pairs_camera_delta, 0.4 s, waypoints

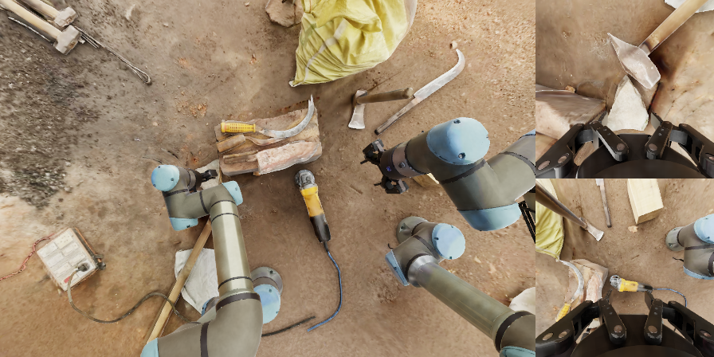R 287 -17 723, -8 14 99, 47 88 -9, 66. L -257 9 1052, 12 4 99, -91 39 9, 87. Camera 1115, 0 -10 -100

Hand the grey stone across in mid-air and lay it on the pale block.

R: position x=+0 y=+0 z=+0 grip=-1 | L: position x=+24 y=+35 z=+59 rotation rx=-1.0 ry=-0.5 rz=-2.0 grip=-1
